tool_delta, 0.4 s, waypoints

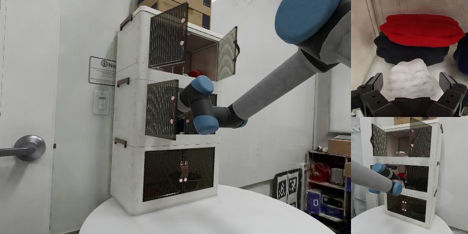R -64 18 899, -55 47 69, 79 0 62, 85. Camera 389, 0 0 100, 100 -5 0

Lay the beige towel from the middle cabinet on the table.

R491500532500500500501
